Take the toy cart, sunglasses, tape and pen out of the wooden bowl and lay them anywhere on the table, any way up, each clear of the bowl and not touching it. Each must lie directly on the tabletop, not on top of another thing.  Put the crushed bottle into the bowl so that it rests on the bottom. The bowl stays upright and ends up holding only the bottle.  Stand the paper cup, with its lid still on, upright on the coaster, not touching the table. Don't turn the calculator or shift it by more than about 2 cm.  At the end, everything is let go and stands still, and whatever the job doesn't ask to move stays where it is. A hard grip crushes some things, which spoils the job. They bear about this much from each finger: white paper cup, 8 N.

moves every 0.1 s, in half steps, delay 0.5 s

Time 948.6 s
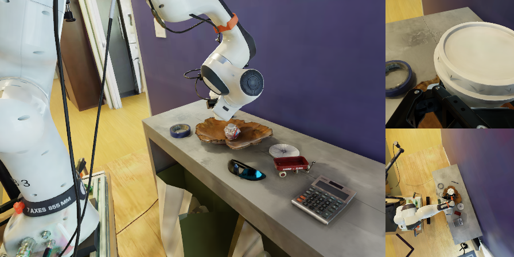C528 R524591469485550585598500518070e458474380

R579496453501506502500
R579498453501506502500
R579498453501506502500
R579498453
R581498454501504504500
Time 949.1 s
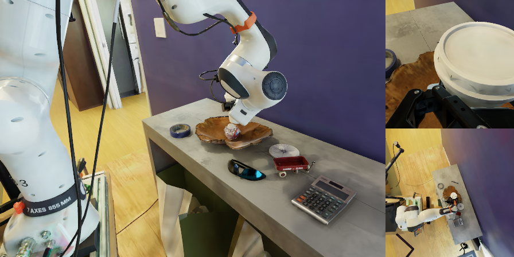C528 R538591458488550586599500514070e462477377

R581498454501504504500
R584498452501506502500
R584498452501506502500
R583500454
R583502454499504502500
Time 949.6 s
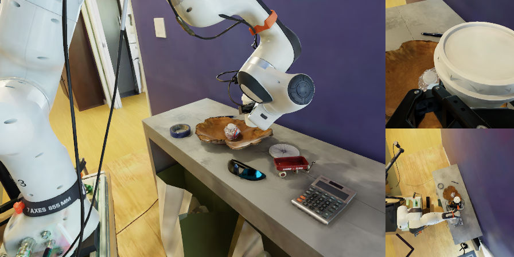C528 R552591448491550586599500511070e468481374

R580518458499504502500
R575530460501506502500
R552556475
R532570490
R518560503
